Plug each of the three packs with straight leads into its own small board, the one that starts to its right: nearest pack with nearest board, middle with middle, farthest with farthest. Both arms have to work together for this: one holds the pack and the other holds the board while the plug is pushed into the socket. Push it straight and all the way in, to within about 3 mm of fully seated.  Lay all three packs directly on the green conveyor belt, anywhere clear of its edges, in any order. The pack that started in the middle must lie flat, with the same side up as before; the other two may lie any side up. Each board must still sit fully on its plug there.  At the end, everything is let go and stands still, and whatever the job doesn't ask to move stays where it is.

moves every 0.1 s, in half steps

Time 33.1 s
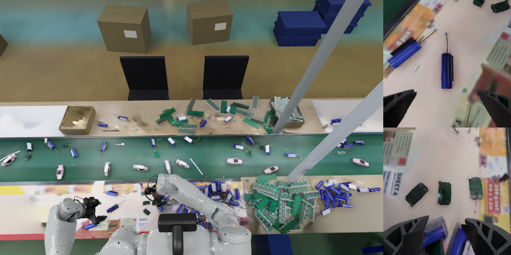C556 R447822344458591496490500600047e538787311 L381821328535591524556500417079e381751238

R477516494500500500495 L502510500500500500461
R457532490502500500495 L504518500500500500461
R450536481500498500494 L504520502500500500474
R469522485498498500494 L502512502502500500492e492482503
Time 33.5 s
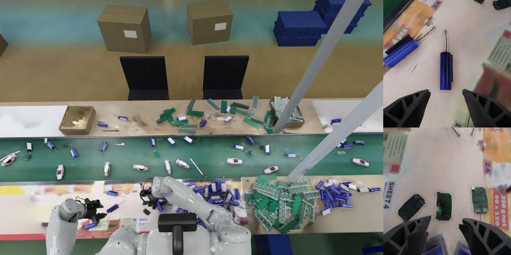C556 R440827342458591497490499600040e533788309 L382824329535591524556500417041e381751239

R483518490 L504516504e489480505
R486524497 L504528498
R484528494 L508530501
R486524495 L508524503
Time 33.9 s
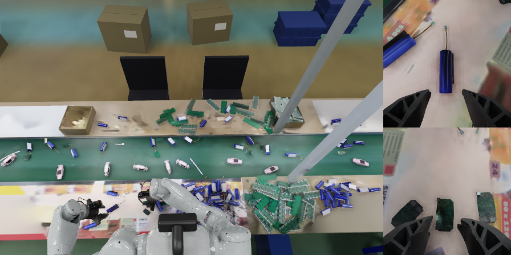C556 R437832342458591497490499599037e530788307 L382829329535591524556500417040e380749239

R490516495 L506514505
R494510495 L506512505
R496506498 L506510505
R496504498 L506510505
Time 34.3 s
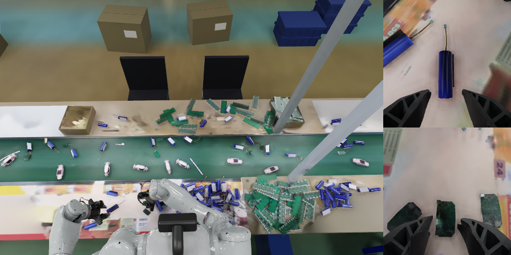C556 R436834342459591496490499599037e529789306 L383832330535591524556500417040e379749240

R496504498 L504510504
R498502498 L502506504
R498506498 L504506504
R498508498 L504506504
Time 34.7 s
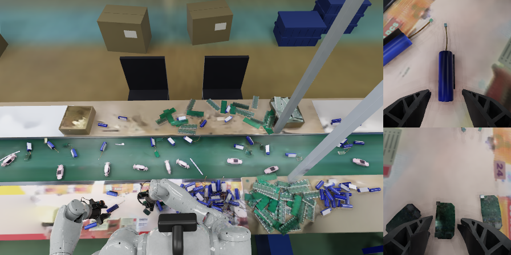C556 R436834342458591497490499599037e529789305 L384833330535591524556500417040e379750241

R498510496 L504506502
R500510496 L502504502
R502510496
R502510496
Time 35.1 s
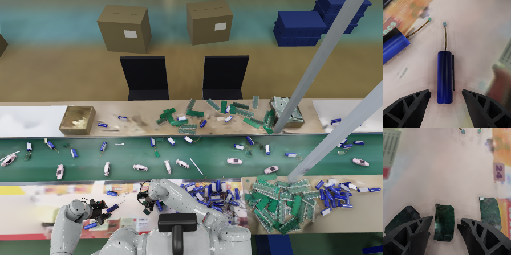C556 R435834342457590497490499599037e529789305 L384834330535591524556500417040e379750241

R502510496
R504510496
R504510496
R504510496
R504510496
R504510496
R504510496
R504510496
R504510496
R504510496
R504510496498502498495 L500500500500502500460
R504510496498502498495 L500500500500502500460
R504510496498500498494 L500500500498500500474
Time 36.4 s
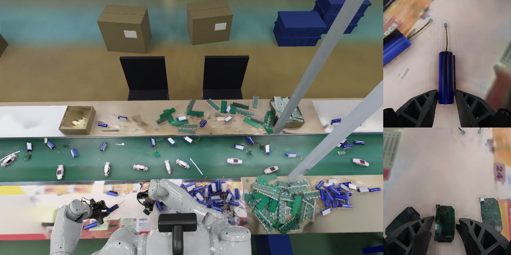C556 R435834342457590496490499599033e528789305 L384834330535591524556501417020e379750241

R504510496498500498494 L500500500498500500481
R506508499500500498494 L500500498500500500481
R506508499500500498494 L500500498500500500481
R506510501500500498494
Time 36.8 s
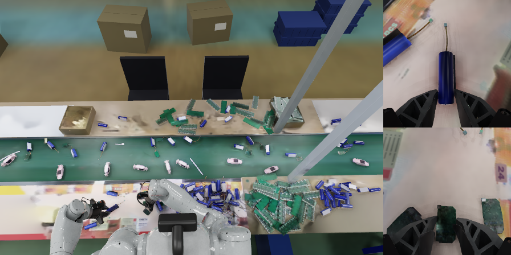C556 R435834341457590496489499599025e528789305 L384834330535591524556500417020e379750242

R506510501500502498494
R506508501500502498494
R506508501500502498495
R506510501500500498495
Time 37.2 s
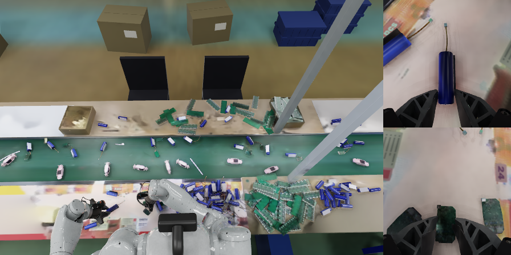C556 R435834341457590496490499599024e528789305 L384834330535591524556500417020e379750242

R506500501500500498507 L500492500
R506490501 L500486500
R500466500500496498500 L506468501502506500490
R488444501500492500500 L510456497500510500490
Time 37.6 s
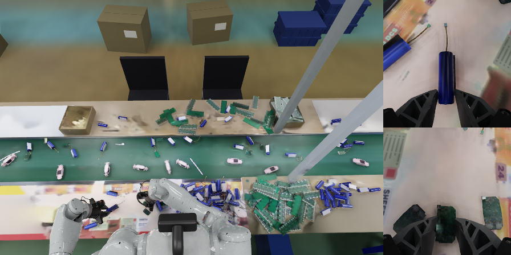C556 R436831341459591494488501599024e528788307 L385830330536591522553500416020e379749241

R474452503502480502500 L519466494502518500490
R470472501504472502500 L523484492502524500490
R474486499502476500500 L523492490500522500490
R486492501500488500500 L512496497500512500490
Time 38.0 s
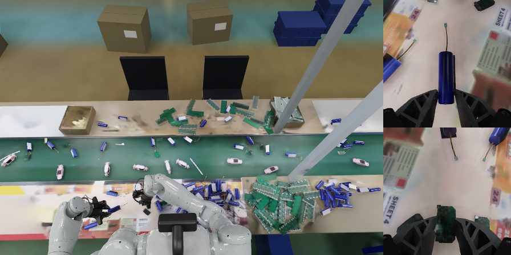C556 R431826341459591490474499596024e525783313 L389826328538591518541500409020e378747241

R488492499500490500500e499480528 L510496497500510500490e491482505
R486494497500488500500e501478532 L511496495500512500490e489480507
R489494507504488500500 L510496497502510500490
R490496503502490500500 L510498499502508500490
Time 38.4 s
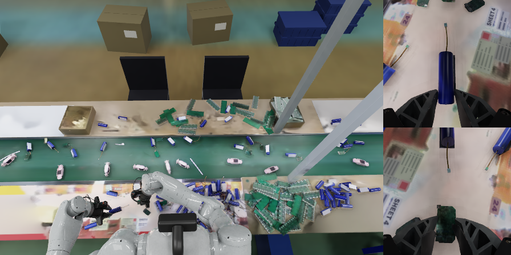C556 R428825341460591487466499594024e524780318 L391826327539591515535500406020e377744242

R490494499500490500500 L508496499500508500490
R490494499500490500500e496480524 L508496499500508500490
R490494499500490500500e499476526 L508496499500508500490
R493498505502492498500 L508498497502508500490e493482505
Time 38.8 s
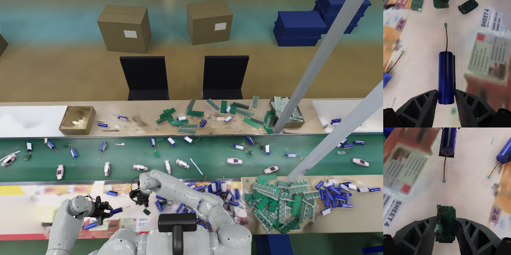C556 R427824341461590484460499592024e523777321 L393825327540591513530500404020e376744243

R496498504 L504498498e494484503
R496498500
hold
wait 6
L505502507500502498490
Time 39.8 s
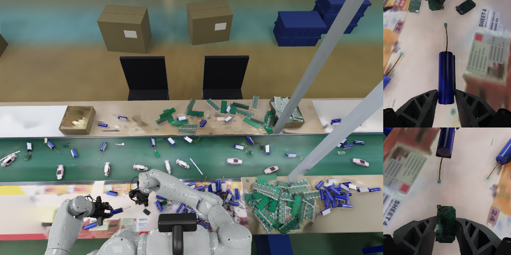C556 R426824341461591483459499591024e522776322 L393825327540591513528501404020e375742243

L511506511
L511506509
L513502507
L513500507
